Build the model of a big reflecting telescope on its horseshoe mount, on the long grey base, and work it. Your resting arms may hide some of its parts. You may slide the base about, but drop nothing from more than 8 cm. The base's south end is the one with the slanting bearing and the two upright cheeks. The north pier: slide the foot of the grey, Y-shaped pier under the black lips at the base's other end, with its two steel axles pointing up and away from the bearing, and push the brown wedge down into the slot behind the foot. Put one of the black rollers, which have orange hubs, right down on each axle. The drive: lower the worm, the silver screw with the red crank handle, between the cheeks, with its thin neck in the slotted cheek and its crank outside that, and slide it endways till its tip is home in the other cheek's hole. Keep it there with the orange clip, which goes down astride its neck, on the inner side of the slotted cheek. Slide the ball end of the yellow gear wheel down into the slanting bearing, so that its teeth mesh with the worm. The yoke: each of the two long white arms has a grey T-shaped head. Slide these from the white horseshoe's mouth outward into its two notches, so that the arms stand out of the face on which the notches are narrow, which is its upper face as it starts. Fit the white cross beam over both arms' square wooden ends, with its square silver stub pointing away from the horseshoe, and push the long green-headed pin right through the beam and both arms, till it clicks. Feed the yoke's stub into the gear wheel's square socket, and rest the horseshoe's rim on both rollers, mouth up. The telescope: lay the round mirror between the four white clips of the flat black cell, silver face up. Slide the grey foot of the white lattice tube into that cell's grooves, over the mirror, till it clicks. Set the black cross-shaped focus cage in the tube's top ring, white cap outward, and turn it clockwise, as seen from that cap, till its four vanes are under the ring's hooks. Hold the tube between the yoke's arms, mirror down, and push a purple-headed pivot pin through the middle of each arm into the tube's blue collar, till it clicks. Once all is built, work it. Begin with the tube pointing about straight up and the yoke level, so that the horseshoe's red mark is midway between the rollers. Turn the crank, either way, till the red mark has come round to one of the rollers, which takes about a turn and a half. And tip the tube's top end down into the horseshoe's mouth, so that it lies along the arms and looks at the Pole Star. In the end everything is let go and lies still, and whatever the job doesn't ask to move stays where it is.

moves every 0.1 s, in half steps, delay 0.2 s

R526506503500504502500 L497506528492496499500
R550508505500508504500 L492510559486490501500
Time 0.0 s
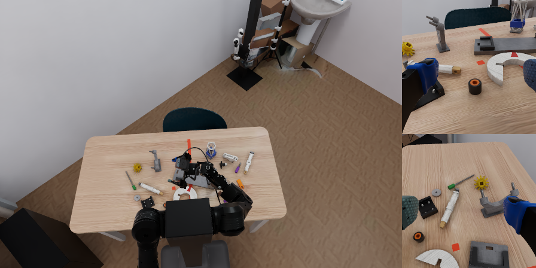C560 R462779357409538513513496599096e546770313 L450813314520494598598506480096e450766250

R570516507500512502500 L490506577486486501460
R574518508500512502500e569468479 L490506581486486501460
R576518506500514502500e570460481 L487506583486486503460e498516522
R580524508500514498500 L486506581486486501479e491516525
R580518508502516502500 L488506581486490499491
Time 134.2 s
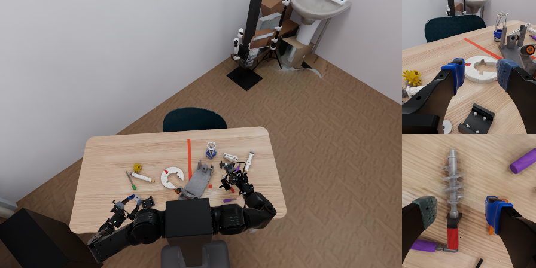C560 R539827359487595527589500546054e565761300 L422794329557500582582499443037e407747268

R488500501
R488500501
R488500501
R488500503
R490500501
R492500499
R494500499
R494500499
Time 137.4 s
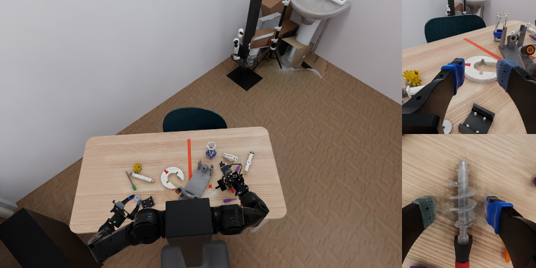C560 R534837361484595527589502546054e559766303 L422794329557500582582499443037e407747268

R500498502502500502460
R500500500500500500460
R502500500500500500473
R502500500500500500473
R502500500500500500473
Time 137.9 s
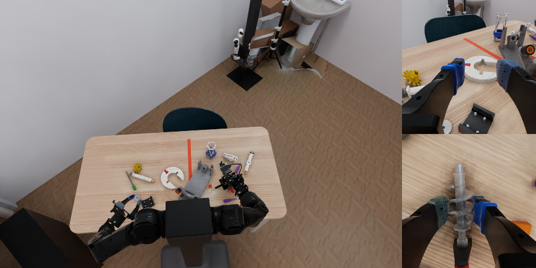C560 R534837362483594528589502546028e559766303 L422794329557500582582499443037e407747268

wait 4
R500478500
R500458500
R497436506504498496490
R499428506509496493490
R484408516515486487490
R475396526518478482490
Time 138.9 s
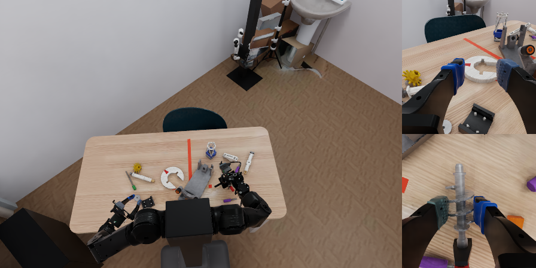C560 R532827362483594530588500547028e562764303 L422794329557500582582499443037e407747268

R458404542522472478490
R447420549522470478490
R437446548520470480490
R427460549522470484490
R449476531513480491490
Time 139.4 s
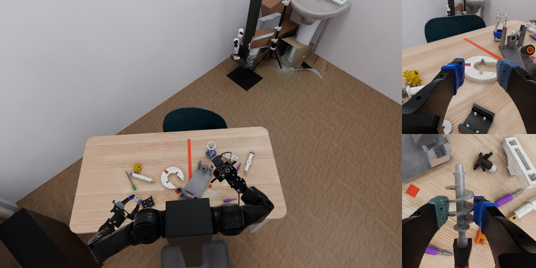C560 R524808370494591541574476563028e562761307 L422794329557500582582499443037e407747268

R457486528513482491490
R463492530515480487490
R463494524513482491490
R468496523513482491490
R476502522513482489490
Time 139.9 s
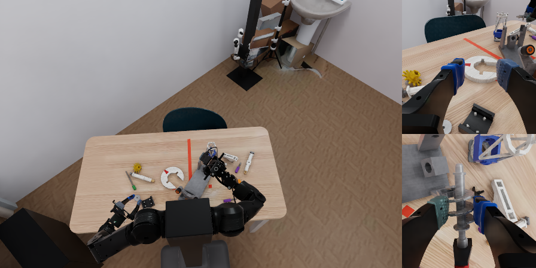C560 R514806377495586550558462572028e556763314 L422794329557500582582499443037e407747268

R478506520511482491490
R487502513507490495490
R493506507504496498490
R495508506
R498514504502498498490
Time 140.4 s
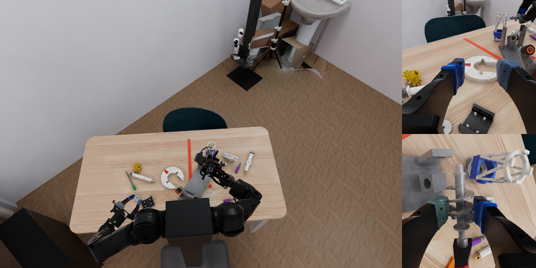C560 R510807380494583556547453575028e553764316 L422794329557500582582499443037e407747268

R498514502502498496490
R496516502502498496490
R496512502
R498506500
hold
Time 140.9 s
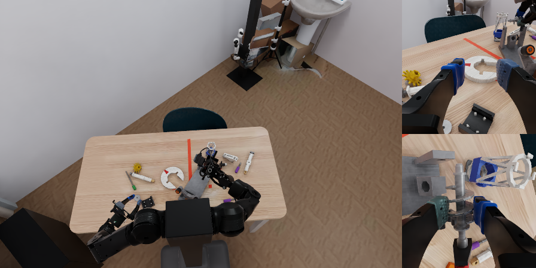C560 R510810381494582557545451575028e552764317 L422794329557500582582499443037e407747268

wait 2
R496504500500498502490
R492510497
R492514495
R491514493
R494508495
